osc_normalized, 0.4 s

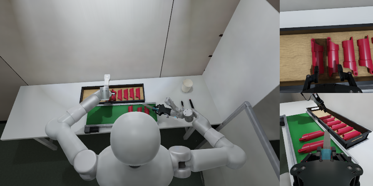R 422 -164 133, 45 82 -36, 88 -48 0, 23. L 586 183 104, 53 1 -85, 3 -100 1, 44. Camera -149 -12 1237, 54 -4 -84, -5 -100 1

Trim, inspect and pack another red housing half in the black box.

[0.000, 0.000, 0.000, 0.000, 0.000, 0.000, 1.00, -0.200, -0.196, 0.051, 0.001, -0.015, -0.006, -0.38]
